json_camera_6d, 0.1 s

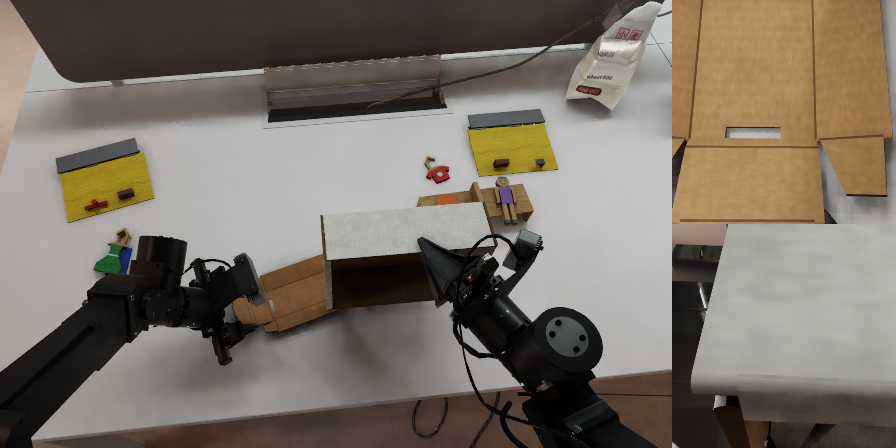R 111 29 592, -58 -70 42, 1 51 86, 3. L -142 141 778, 58 19 79, 36 81 -46, 52. Camera 756, 0 -50 -87
{"right": {"position": [0.111, 0.029, 0.592], "rotation": [0.812, -0.506, 0.291, 0.008, 0.508, 0.862], "gripper": 0.003}, "left": {"position": [-0.142, 0.141, 0.778], "rotation": [0.728, -0.558, -0.398, 0.365, 0.807, -0.464], "gripper": 0.052}}

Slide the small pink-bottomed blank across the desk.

{"right": {"position": [0.084, 0.009, 0.611], "rotation": [0.812, -0.503, 0.294, 0.000, 0.505, 0.863], "gripper": 0.000}, "left": {"position": [-0.143, 0.171, 0.758], "rotation": [0.760, -0.472, -0.448, 0.239, 0.842, -0.483], "gripper": 0.011}}
